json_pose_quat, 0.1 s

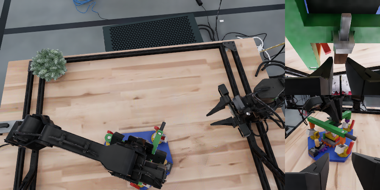R -45 -235 186, -19 92 -33, 98 20 0, 29. L -82 0 134, 54 -30 -79, 48 88 -1, 14. Camera -247 8 884, 41 -3 -91, -10 -99 -2
{"right": {"position": [-0.045, -0.235, 0.186], "rotation": [0.448, -0.516, -0.633, -0.363], "gripper": 0.029}, "left": {"position": [-0.082, 0.000, 0.134], "rotation": [0.313, 0.234, 0.917, -0.083], "gripper": 0.014}}

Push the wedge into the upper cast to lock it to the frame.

{"right": {"rotation": [0.448, -0.516, -0.634, -0.362]}, "left": {"position": [-0.086, 0.002, 0.134], "rotation": [0.312, 0.234, 0.917, -0.082], "gripper": 0.000}}
